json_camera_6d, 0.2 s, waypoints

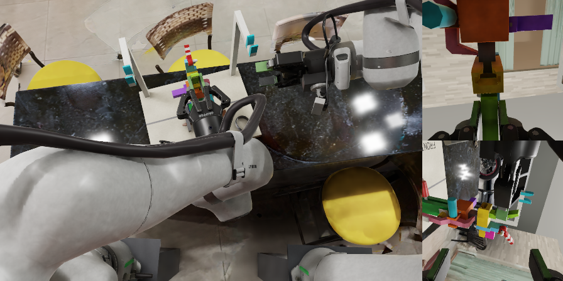R 114 -159 733, -97 12 22, -24 -17 -95, 83. L -39 -148 742, -27 -90 33, -96 26 -8, 18. Camera 917, -1 -32 -95
{"right": {"position": [0.114, -0.159, 0.733], "rotation": [0.077, 0.977, -0.198, -0.242, -0.174, -0.954], "gripper": 0.083}, "left": {"position": [-0.039, -0.148, 0.742], "rotation": [0.016, 0.341, 0.940, -0.963, 0.257, -0.077], "gripper": 0.018}}

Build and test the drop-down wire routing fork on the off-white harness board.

{"right": {"position": [0.114, -0.159, 0.733], "rotation": [0.077, 0.977, -0.198, -0.242, -0.175, -0.954], "gripper": 0.083}, "left": {"position": [-0.039, -0.147, 0.745], "rotation": [0.024, 0.338, 0.941, -0.964, 0.258, -0.068], "gripper": 0.000}}
